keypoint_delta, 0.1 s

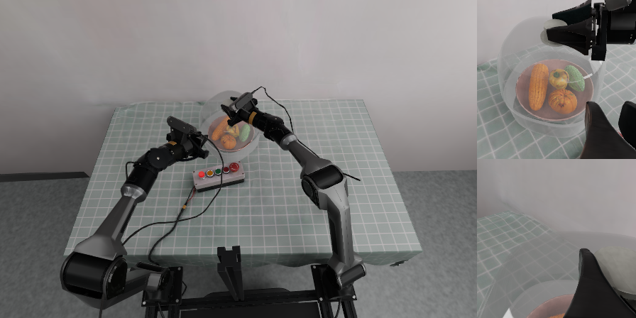R -52 662 663, -73 13 67, 67 -2 74, 42. L -129 614 476, 46 47 75, 85 0 -52, 17. Camera 884, -2 84 54, 100 2 0

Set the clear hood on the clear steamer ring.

R501515502530502532474504469 L500500500496500502504500498
